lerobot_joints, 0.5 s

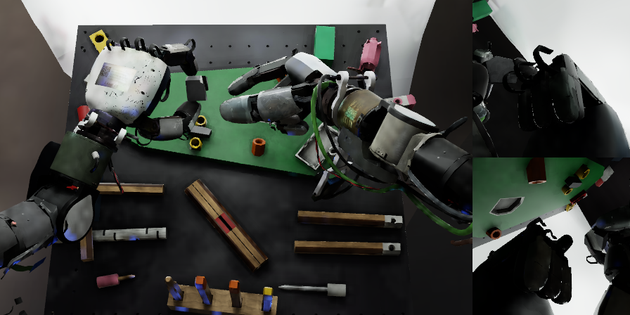R joints -23 -77 80 -40 -13 68, 535 -16 115, 31 94 15, -77 15 62, 47, tips 40 106 68, 42 34 75, 23 74 2, 36 73 -13, 47 71 -29. L joints 38 -74 76 155 53 -119, 553 42 118, 22 -87 -44, 89 -1 46, 30, tips 35 -99 76, 32 -41 79, 25 -73 17, 41 -70 5, 56 -67 -8. Camera 153 -24 854, 38 1 -93, -4 -100 -3
{"right_j1.pos": -22.6, "right_j2.pos": -77.2, "right_j3.pos": 79.9, "right_j4.pos": -39.6, "right_j5.pos": -13.5, "right_j6.pos": 67.6, "right_grip.pos": 49, "right_thumb_x.pos": 39.6, "right_thumb_y.pos": 105.9, "right_thumb_z.pos": 67.7, "right_index_x.pos": 42.2, "right_index_y.pos": 34.2, "right_index_z.pos": 74.7, "right_middle_x.pos": 22.7, "right_middle_y.pos": 74.1, "right_middle_z.pos": 1.8, "right_ring_x.pos": 35.9, "right_ring_y.pos": 73.0, "right_ring_z.pos": -13.0, "right_little_x.pos": 47.3, "right_little_y.pos": 70.8, "right_little_z.pos": -29.0, "left_j1.pos": 38.4, "left_j2.pos": -73.7, "left_j3.pos": 75.9, "left_j4.pos": 155.0, "left_j5.pos": 53.3, "left_j6.pos": -119.3, "left_grip.pos": 32, "left_thumb_x.pos": 35.0, "left_thumb_y.pos": -98.7, "left_thumb_z.pos": 76.2, "left_index_x.pos": 32.0, "left_index_y.pos": -41.0, "left_index_z.pos": 79.3, "left_middle_x.pos": 25.5, "left_middle_y.pos": -73.1, "left_middle_z.pos": 16.8, "left_ring_x.pos": 40.8, "left_ring_y.pos": -69.8, "left_ring_z.pos": 4.8, "left_little_x.pos": 56.4, "left_little_y.pos": -66.7, "left_little_z.pos": -7.6}

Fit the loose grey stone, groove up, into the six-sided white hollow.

{"right_j1.pos": -21.7, "right_j2.pos": -78.4, "right_j3.pos": 79.5, "right_j4.pos": -40.2, "right_j5.pos": -16.9, "right_j6.pos": 70.8, "right_grip.pos": 45, "right_thumb_x.pos": 39.6, "right_thumb_y.pos": 106.3, "right_thumb_z.pos": 67.7, "right_index_x.pos": 42.2, "right_index_y.pos": 33.8, "right_index_z.pos": 74.8, "right_middle_x.pos": 22.7, "right_middle_y.pos": 74.1, "right_middle_z.pos": 1.8, "right_ring_x.pos": 35.9, "right_ring_y.pos": 73.0, "right_ring_z.pos": -13.0, "right_little_x.pos": 47.3, "right_little_y.pos": 70.8, "right_little_z.pos": -29.0, "left_j1.pos": 41.5, "left_j2.pos": -76.2, "left_j3.pos": 78.3, "left_j4.pos": 154.2, "left_j5.pos": 59.3, "left_j6.pos": -127.5, "left_grip.pos": 0, "left_thumb_x.pos": 35.0, "left_thumb_y.pos": -98.8, "left_thumb_z.pos": 76.1, "left_index_x.pos": 32.0, "left_index_y.pos": -41.0, "left_index_z.pos": 79.3, "left_middle_x.pos": 25.5, "left_middle_y.pos": -73.1, "left_middle_z.pos": 16.8, "left_ring_x.pos": 40.8, "left_ring_y.pos": -69.8, "left_ring_z.pos": 4.8, "left_little_x.pos": 56.4, "left_little_y.pos": -66.7, "left_little_z.pos": -7.6}
